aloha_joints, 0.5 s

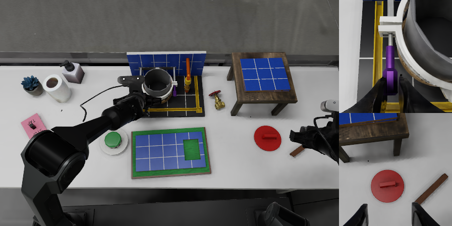R joints -31 47 -54 15 67 -23, 203 -358 282, 59 -10 -80, -16 -99 0, 37. L joints -36 113 -68 46 25 -73, 419 106 76, 58 0 -82, 0 -100 0, 12. Camera 3 5 849, 42 -1 -91, -2 -100 0
[-0.623, 1.977, -1.179, 0.810, 0.430, -1.268, 0.13, -0.548, 0.818, -0.947, 0.254, 1.162, -0.395, 0.38]

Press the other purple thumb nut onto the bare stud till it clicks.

[-0.591, 2.007, -1.271, 0.714, 0.448, -1.141, 0.00, -0.548, 0.818, -0.947, 0.254, 1.162, -0.395, 0.38]
